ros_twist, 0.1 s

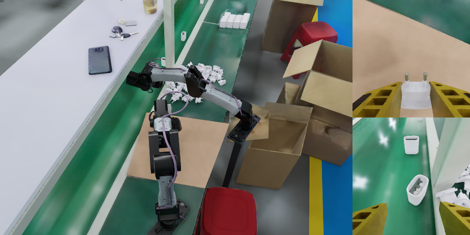R 554 -253 78, 37 -80 -47, -91 -42 -1, 61. L 241 -27 95, 12 -60 -79, -71 -61 36, 31. Camera -261 598 1102, 40 -51 -76, -79 -61 0

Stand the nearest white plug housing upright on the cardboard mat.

right_twist: {linear: {x: 0.008, y: -0.002, z: 0.002}, angular: {x: 0.02, y: -0.03, z: 0.02}}
right_gripper: {position: 0.061}
left_twist: {linear: {x: 0.003, y: -0.005, z: 0.017}, angular: {x: -0.05, y: -0.04, z: 0.00}}
left_gripper: {position: 0.027}
